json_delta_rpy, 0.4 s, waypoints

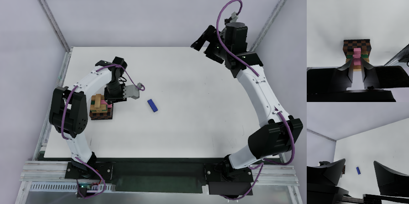R 444 -175 327, 84 29 -46, 0 -85 -53, 92. L 318 237 96, 0 0 -100, -100 -7 0, 24. Camera -157 15 945, 49 1 -87, 2 -100 -1

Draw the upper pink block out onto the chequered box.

{"right": {"position": {"x": 0.0, "y": 0.1, "z": 0.3}}, "left": {"position": {"x": -0.9, "y": 0.7, "z": 6.9}, "rotation": {"roll": -1.0, "pitch": 0.8, "yaw": 0.4}, "grip": 0.24}}
